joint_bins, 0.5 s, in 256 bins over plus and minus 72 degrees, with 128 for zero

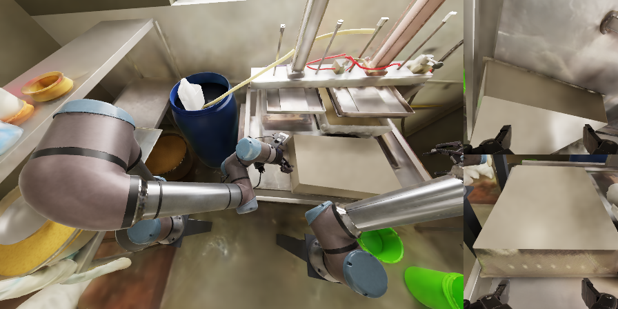R joints 27 -49 59 -61 -74 18, 446 -804 155, -4 67 -74, 100 7 0, 87. L joints 22 -72 117 -180 -88 -1, 387 -181 178, 30 -64 -70, 90 43 0, 87. Camera 71 -4 768, 46 15 -88, 16 -98 -8

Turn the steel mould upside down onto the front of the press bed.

done
